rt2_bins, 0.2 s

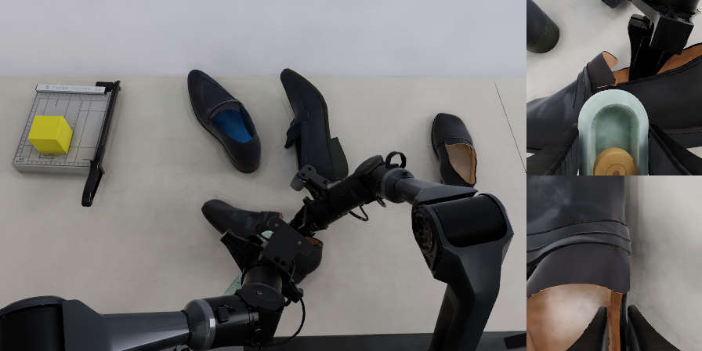R 289 -90 40, -22 71 -67, 64 -41 -65, 13. L 224 -38 127, 63 -12 -77, -57 -75 -35, 42. Camera -11 3 859, 47 -5 -88, -4 -100 4

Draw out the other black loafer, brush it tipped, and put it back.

0 128 128 128 128 128 128 255 119 108 125 131 118 120 255
